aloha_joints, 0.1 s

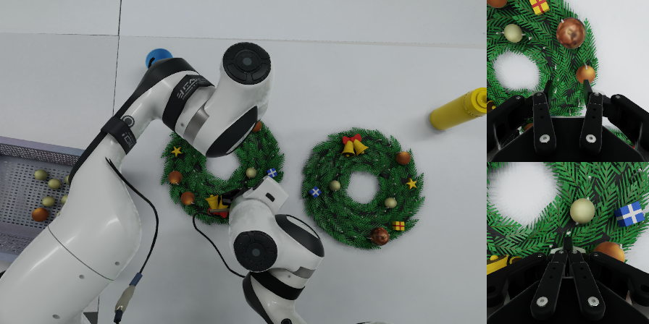R joints 49 14 -10 -126 -24 156 57, 486 -14 33, 35 4 -94, 8 -100 -1, 0. L joints -26 45 -19 -60 14 104 -87, 642 -7 113, 1 -1 -100, 75 -67 1, 44. Camera 435 1 867, 15 -1 -99, 2 -100 1
[-0.453, 0.780, -0.327, -1.043, 0.249, 1.813, -1.526, 0.50, 0.853, 0.252, -0.174, -2.195, -0.412, 2.720, 1.003, 0.00]

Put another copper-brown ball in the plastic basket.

[-0.536, 0.994, -0.295, -0.767, 0.270, 1.766, -1.579, 0.50, 0.850, 0.274, -0.178, -2.200, -0.415, 2.731, 1.007, 0.00]
